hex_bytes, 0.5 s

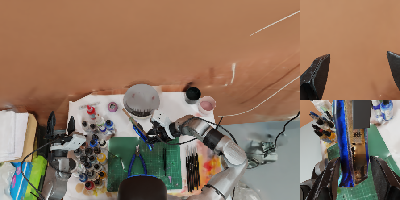R -5 953 252, -82 57 -10, 23 48 85, 35. L -284 822 287, -3 -7 100, 52 85 8, 68. Camera 1121, 0 92 39, 100 0 0

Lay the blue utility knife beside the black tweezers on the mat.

8207508398F89C28EDFFF91F82289C8F39689B22C8
